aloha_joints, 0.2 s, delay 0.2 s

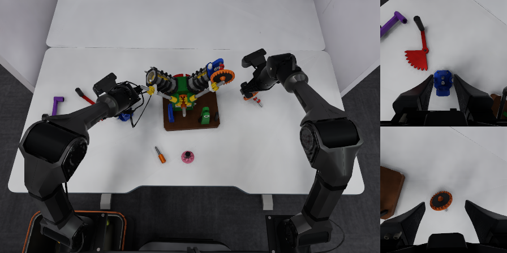R joints 10 121 -93 -5 49 -16, 479 -245 84, 28 1 -96, 44 -89 12, 93. L joints -20 116 -70 38 43 -93, 411 243 61, 34 33 -88, 70 -72 0, 45. Camera -1 3 849, 39 -1 -92, 1 -100 2
[-0.341, 2.017, -1.223, 0.658, 0.759, -1.615, 0.45, 0.171, 2.119, -1.616, -0.080, 0.861, -0.280, 0.93]

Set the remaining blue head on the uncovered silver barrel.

[-0.341, 2.017, -1.223, 0.658, 0.759, -1.615, 0.44, 0.214, 2.155, -1.619, -0.157, 0.880, -0.344, 0.94]
